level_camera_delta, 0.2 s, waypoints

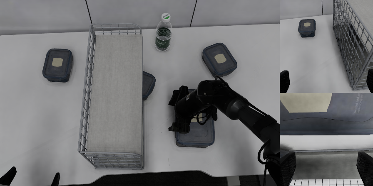R 106 835 292, -36 93 3, -5 1 -100, 78. L -250 678 85, 12 49 86, 99 0 -14, 99. Camera 937, 0 91 41, 100 0 0

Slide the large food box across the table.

R497507500500500500499
